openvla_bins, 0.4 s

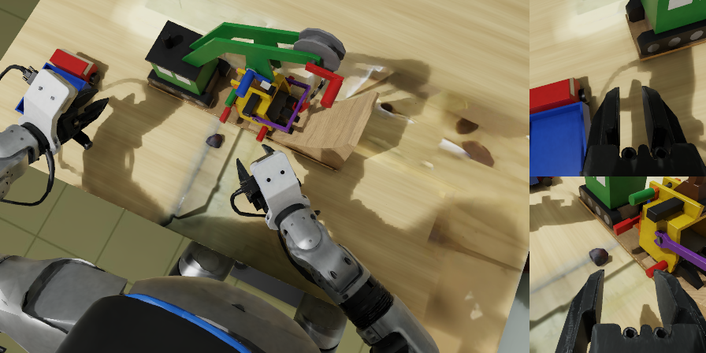R -18 -30 654, -45 -71 54, 87 -48 10, 42. L -272 -128 677, 47 -59 66, 79 61 -1, 19. Camera 712, 0 -21 -98

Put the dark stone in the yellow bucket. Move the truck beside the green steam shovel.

112 123 144 118 131 123 132 111 124 133 118 131 112 58
